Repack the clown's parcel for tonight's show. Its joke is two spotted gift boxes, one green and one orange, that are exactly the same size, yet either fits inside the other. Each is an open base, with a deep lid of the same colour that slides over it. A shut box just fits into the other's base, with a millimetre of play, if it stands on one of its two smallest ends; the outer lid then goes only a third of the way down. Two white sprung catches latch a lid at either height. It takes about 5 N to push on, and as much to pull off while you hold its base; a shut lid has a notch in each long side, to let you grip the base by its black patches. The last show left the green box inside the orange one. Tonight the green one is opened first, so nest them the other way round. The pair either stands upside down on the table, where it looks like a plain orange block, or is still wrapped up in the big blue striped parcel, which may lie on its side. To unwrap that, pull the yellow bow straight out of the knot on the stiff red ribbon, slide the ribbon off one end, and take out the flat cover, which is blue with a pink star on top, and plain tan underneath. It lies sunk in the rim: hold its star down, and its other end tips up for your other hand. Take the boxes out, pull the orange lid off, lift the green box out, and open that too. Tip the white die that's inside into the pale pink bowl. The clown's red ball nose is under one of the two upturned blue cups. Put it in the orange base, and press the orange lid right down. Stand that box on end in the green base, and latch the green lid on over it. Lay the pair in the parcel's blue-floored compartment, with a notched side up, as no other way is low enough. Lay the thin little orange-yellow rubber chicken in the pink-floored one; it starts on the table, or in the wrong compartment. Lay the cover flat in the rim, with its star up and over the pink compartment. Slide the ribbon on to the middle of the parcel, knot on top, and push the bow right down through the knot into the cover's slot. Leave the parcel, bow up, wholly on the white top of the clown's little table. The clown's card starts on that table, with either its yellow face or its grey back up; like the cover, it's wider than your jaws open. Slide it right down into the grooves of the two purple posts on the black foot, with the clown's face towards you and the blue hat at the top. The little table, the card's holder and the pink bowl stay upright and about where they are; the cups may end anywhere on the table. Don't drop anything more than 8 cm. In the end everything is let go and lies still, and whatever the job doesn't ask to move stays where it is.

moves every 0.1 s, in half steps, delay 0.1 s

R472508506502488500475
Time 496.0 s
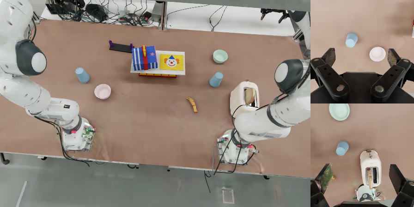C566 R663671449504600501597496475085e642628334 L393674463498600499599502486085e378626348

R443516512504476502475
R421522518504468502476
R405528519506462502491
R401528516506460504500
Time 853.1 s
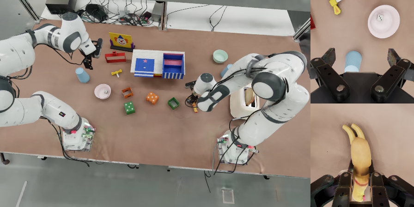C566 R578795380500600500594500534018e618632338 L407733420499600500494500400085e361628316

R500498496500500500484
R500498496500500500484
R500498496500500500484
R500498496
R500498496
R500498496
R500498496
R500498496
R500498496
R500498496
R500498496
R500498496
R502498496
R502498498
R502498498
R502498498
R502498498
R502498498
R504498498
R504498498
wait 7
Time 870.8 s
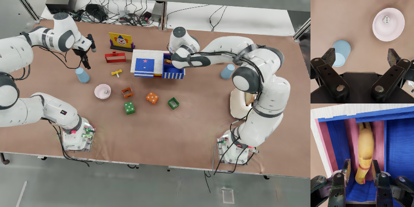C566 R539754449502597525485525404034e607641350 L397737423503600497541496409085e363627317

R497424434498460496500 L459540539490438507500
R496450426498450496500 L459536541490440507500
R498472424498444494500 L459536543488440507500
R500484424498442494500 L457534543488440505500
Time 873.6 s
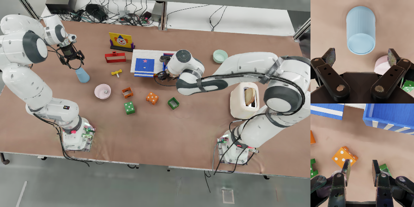C566 R523746399483596522597513520034e620628326 L368763435514594469593498536085e374629360

R499510434510442501500 L495520512496494502500
R499510434510444501500 L493520513496494504500
R501512434512444499500 L493520513496496504500
R501512434512444499500 L493520511494496504500
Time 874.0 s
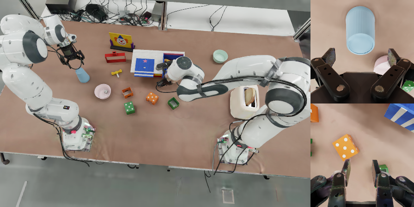C566 R520749391479596521588509546034e620628325 L368763435514594469593498536085e374629360

R501512440512446499500 L493520511494496504500
R504510448512452501500 L493520511494496504500
R507508455510458501500 L493520511494496504500
R510502469508472501500 L493520511494496504500
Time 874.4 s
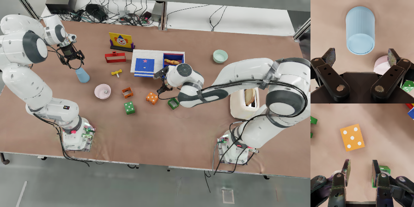C566 R518753384476595520574505567034e620628324 L368763435514594469593498537085e374630360

R510500473506476502500 L493518511494496502500
R508498477506478502500 L493516509
R508498475506476502500 L494512506
R506500473506476502500 L498504502
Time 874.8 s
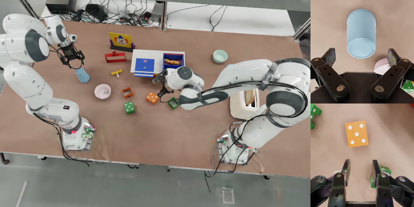C566 R518754381475595519566502575034e620628324 L367765437513594468593500538085e374630362

R506502473506476504500
R506502475506478504500
R509500481504484504500
R511498485504490504500
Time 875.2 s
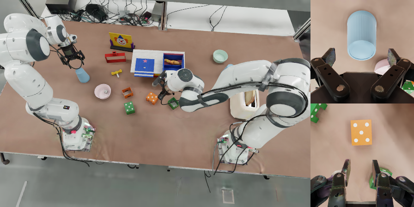C566 R517755378474595519559500581034e619628324 L367766437513594468592500538085e374631364

R509496489502492504500
R509494491502494504500
R509494491502494504500
R509494491502494504500
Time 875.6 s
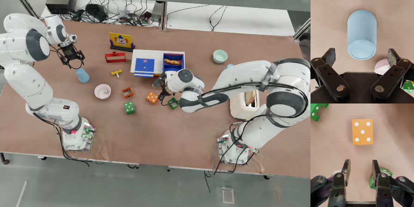C566 R517755378474595519558500582034e619628323 L367766437513594467592500538085e374631364

R509494491502494504500
R509494491502494504500
R509494491502496504500
R509494491502496504500
R512494493
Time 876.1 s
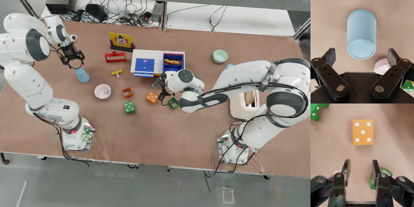C566 R517755377473595519557500582034e619628323 L367766437514593467592500538085e374631364

R512492495
R510492495
R510492495
R510492495
R510492495
R510492495
R512492495
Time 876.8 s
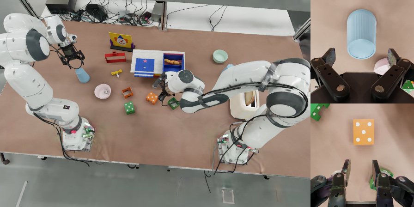C566 R517756377473594519557500582034e619628323 L367766437514593467592500538085e374631364

R512492497
R508492499
R506494502
R504496502
